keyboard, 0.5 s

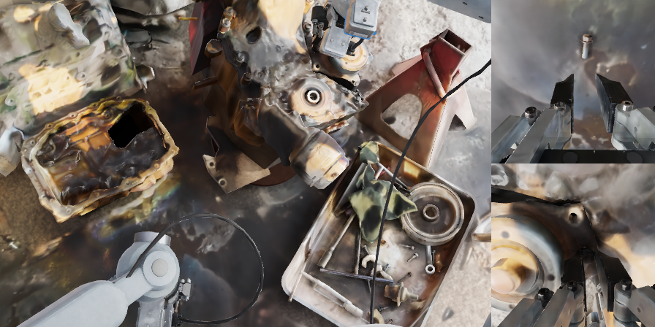R 138 837 616, -21 96 16, -96 -23 14, 13. L -147 1112 189, 2 100 4, -100 2 8, 20. Camera 1195, 0 92 40, 100 0 0

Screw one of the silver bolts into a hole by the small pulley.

R> a1 f2 s1 x13 L> a2 f14 s9 k2 e4 j1
